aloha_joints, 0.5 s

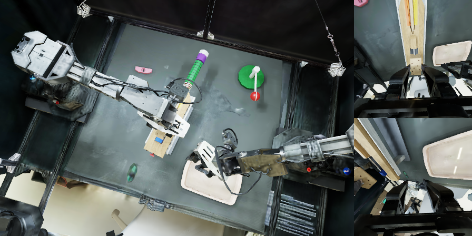R joints 24 -6 38 -24 24 157, -141 -80 130, -9 58 -81, -42 -76 -49, 40. L joints -8 16 -14 2 89 -87, -65 45 204, 3 2 -100, -22 -98 -3, 29. Camera -204 -40 936, 24 7 -97, 26 -97 0
[-0.145, 0.279, -0.248, 0.030, 1.557, -1.516, 0.47, 0.415, -0.097, 0.660, -0.411, 0.415, 2.744, 0.65]

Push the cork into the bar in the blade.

[-0.125, 0.272, -0.207, -0.009, 1.504, -1.501, 0.00, 0.422, -0.100, 0.643, -0.406, 0.406, 2.729, 0.64]
